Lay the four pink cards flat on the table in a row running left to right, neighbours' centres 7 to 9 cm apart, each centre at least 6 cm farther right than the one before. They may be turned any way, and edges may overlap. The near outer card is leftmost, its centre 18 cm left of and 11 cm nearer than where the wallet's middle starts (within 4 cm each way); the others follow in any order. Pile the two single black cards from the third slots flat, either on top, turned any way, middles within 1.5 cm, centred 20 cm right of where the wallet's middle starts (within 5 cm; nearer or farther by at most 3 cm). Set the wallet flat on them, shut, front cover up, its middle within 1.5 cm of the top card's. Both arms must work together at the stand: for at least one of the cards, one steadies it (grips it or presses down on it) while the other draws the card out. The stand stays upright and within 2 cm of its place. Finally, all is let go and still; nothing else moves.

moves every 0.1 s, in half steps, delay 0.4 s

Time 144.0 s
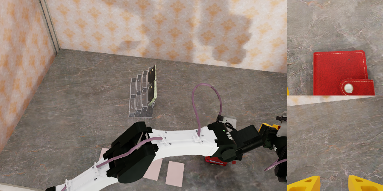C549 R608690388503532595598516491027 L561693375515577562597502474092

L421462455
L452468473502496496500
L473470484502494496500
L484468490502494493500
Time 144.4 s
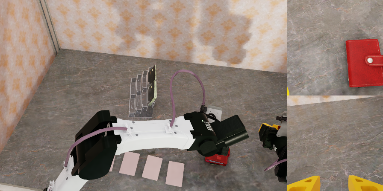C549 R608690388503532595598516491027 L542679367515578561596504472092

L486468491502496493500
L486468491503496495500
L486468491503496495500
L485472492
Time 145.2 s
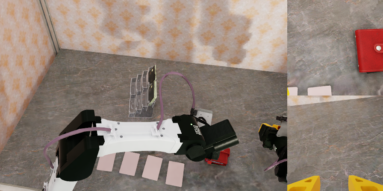C549 R608690388503532595598516491027 L538676364516578561596501474092

L497508500
L500506500
L503504500
L503504500
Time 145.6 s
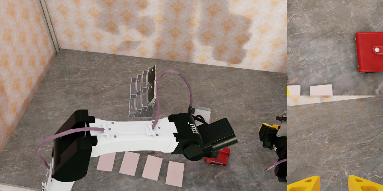C549 R608690388503532595598516491027 L536675364515577562597501475092

L503504500
hold
hold
hold
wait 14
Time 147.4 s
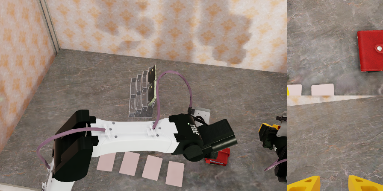C549 R608690388503532595598516491027 L536675364514577562597502475092

done
